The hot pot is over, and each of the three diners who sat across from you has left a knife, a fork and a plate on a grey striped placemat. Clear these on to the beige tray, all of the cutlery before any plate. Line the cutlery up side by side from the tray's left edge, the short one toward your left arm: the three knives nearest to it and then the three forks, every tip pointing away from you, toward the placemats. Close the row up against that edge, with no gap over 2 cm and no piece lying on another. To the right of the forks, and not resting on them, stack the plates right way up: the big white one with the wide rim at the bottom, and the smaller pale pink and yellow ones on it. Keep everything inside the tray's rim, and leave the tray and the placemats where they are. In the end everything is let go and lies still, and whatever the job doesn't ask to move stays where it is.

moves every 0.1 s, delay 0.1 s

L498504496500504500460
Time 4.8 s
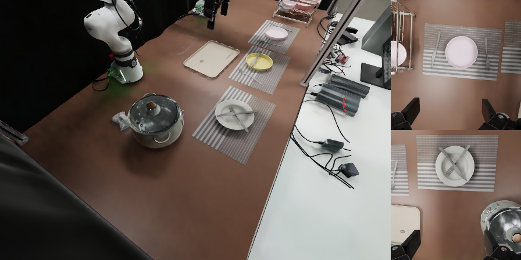C557 R521569400499600507449506414088e423523458 L654569622504600498452500412089e553521687

L496508492500507500460
L493515483500511500460
L490522475500512500460
L488528469500513500464
L486531466500514500473
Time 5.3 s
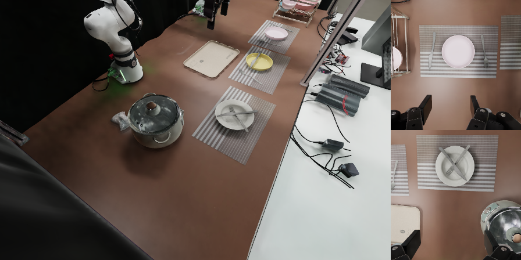C557 R521569400499600507449506414088e423523458 L653573618503600498445500417055e553521686

L486533465500514500483
L486533465500514500492
L486532466500513499500
L486532466500513499500
L486532467500514499500
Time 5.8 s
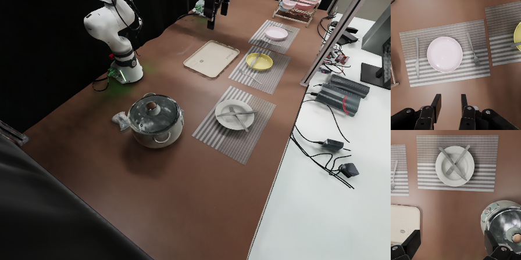C557 R521569400499600507449506414088e423523458 L647585604502600498432500426033e555522683

L487531468500514499500
L487531468500514499500
L488531468500514499500
L488532467500514499500
L488532467501513498500
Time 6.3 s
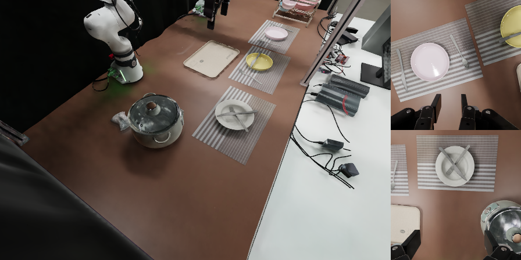C557 R521569400499600507449506414088e423523458 L641597591500600497422498438033e557524679

L489532467501513498500
L489532467501514498500
L489531467501514498500
L490531467501514498500
L490531467500514498500
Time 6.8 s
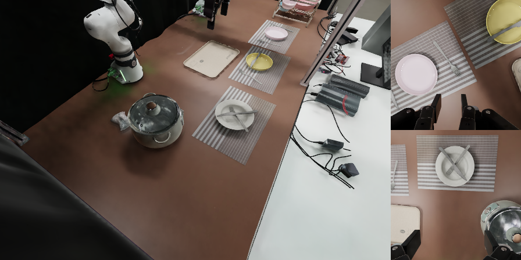C557 R521569400499600507449506414088e423523458 L635610577500600497412499452033e561527672

L490530466500514498500
L491530465500514498500
L491529464501514498500
L491529462501514499500
L492529461500514499500
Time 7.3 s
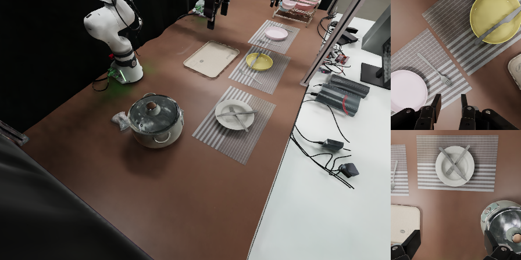C557 R521569400499600507449506414088e423523458 L629621567500600498406499465033e564531666

L493529460500514499500
L493529460500514498500
L493529460500514498500
L492529459500514499500
L492530459500514499500
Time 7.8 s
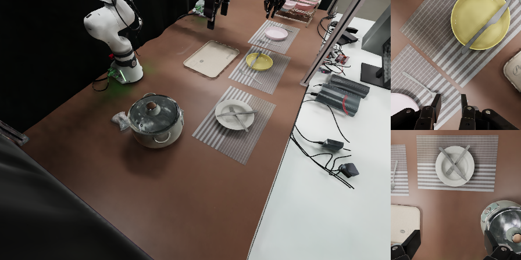C557 R521569400499600507449506414088e423523458 L624633554499600498402499481033e568538658

L493530459500514499500
L493530458500513499500
L493531458499513499500
L493531458499514499500
L493532458499514499500
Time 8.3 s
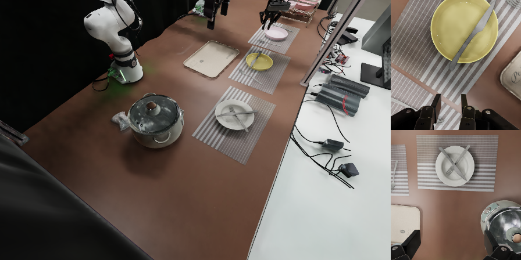C557 R521569400499600507449506414088e423523458 L618646540499600499400499498033e571549647

L493532459500514499500
L493533459500514499500
L493533461500513499500
L493533463500513499500
L495529469501513499500
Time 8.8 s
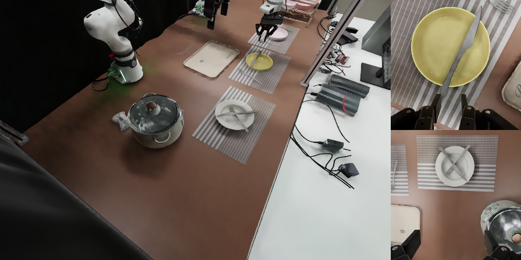C557 R521569400499600507449506414088e423523458 L614657529499600498401499513033e572561639

L497526473501514499500
L499521479501514499500
L500518483501513499500
L500515487501513500500
L500513490502513500500
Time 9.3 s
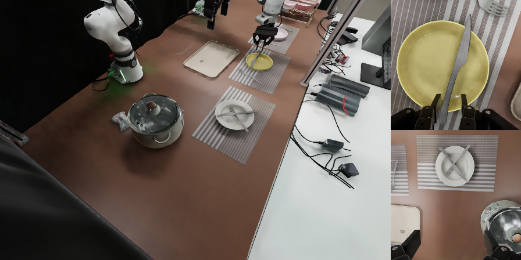C557 R521569400499600507449506414088e423523458 L611667520500600498404500528033e571573632

L500510492502514499500
L501509493502514499500
L500508494501514499500
L500508495501514499500
L500509497501513499500
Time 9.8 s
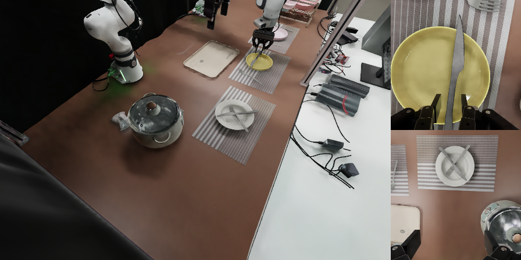C557 R521569400499600507449506414088e423523458 L611672518500600498410500544033e571580630

L501509498502513499500
L501506498501510500500
L501503498501507500500
L501501499501504500500
L500499500501503499500
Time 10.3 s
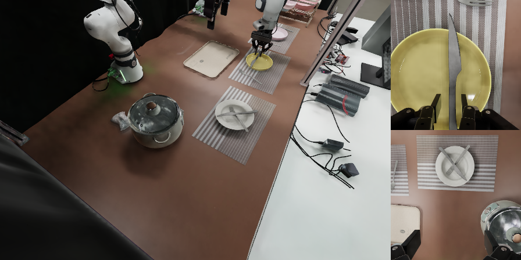C557 R521569400499600507449506414088e423523458 L611674517499600498415500553033e571582629

hold
hold
hold
hold
hold
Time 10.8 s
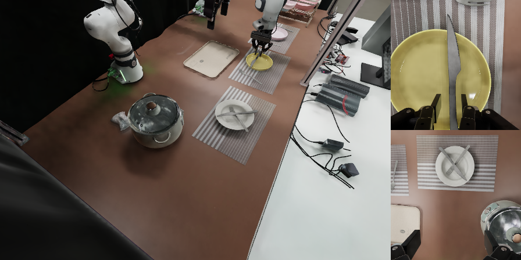C557 R521569400499600507449506414088e423523458 L611674517500600499416501555033e571582629

hold
hold
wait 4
L499503500
L499505499
L498508499
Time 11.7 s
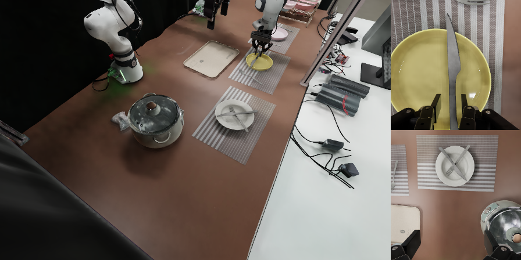C557 R521569400499600507449506414088e423523458 L611674517500600499416500555033e571583629

L498509499
L498509498
L498509497
L499509496
L499509495
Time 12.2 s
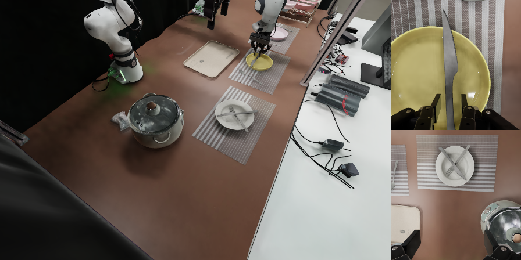C557 R521569400499600507449506414088e423523458 L610678518499600501417499555033e571584629

L500510495
L500510495
L501507494
L501504494
L501502493
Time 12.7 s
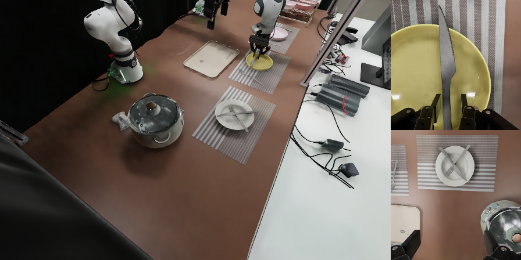C557 R521569400499600507449506414088e423523458 L610680518499600502417498555033e571586628

L501501493
L501501494
L501501494
L501502496
L501502498
hold
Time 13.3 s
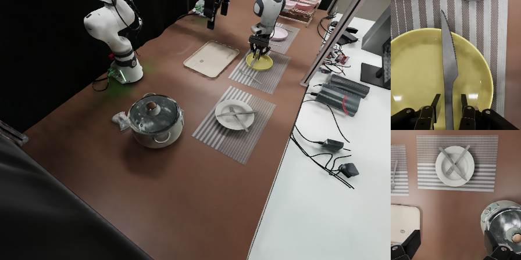C557 R521569400499600507449506414088e423523458 L610680517500600499417500555033e571586628

hold
hold
hold
hold
hold
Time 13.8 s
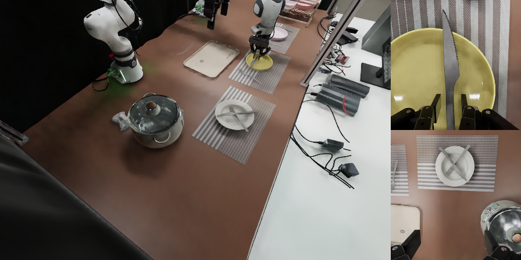C557 R521569400499600507449506414088e423523458 L610681517500600499417501555033e571587628

hold
R502505499500498500460 L499499501501499500468
R505511499500497500460 L499499501501500500468
R510521498499495500460 L499498501501500501470
R514530497499494500460 L500498501501500501479
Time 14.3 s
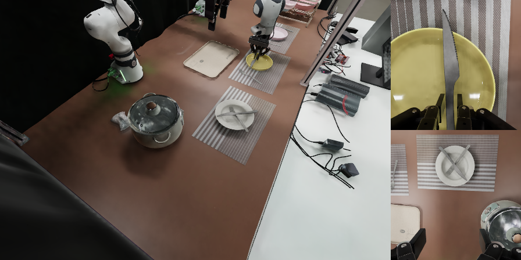C557 R522570400499600507450506414072e423523458 L610681517501600499417501555018e571587628

R516536496499493500465 L500498501501500501486
R515538496498493500474 L500498501501500501486
R515538495498493500483 L500497500500500501486
R514536495498493500492 L499496500
R514535495497493500500 L499490500
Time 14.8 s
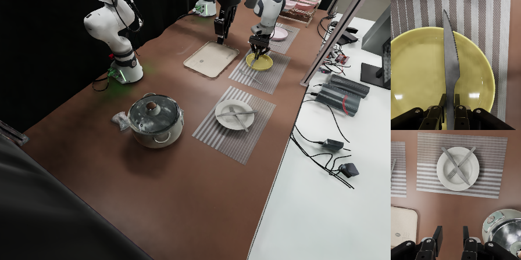C557 R528583399498600508455506411032e427525456 L610680517501600500416501555015e570586628

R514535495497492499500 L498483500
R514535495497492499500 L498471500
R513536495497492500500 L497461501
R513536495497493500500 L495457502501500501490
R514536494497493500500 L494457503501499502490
